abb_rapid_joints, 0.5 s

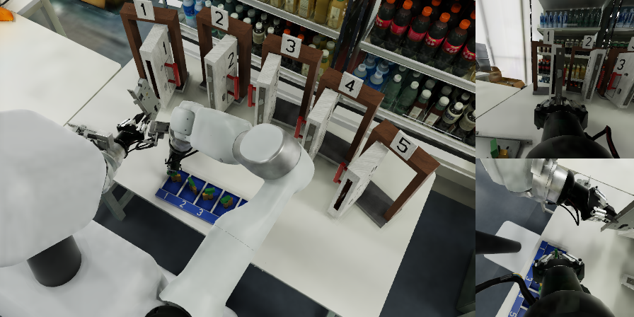R joints -138 -86 85 85 60 -24 -41, 400 139 79, -13 27 -95, 90 44 0, 9. L joints 70 -40 -3 -118 -53 0 -48, 522 310 121, 94 16 -29, 19 -98 7, 20. Camera -13 -343 1179, 44 25 -86, 50 -87 0
T_ROB_R: MoveAbsJ [-138.3,-86.1,85.0,85.1,60.4,-23.7,-41.1], vmax, fine, tool0;
T_ROB_R: g_MoveTo 9.0;
T_ROB_L: MoveAbsJ [69.8,-39.9,-2.7,-118.0,-53.0,0.2,-47.7], vmax, fine, tool0;
T_ROB_L: g_MoveTo 19.9;

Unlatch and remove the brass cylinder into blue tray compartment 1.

T_ROB_R: MoveAbsJ [-141.2,-85.3,86.8,84.4,57.4,-25.0,-41.6], vmax, fine, tool0;
T_ROB_R: g_MoveTo 0.0;
T_ROB_L: MoveAbsJ [68.0,-41.5,-2.9,-115.6,-51.2,3.4,-48.9], vmax, fine, tool0;
T_ROB_L: g_MoveTo 0.0;
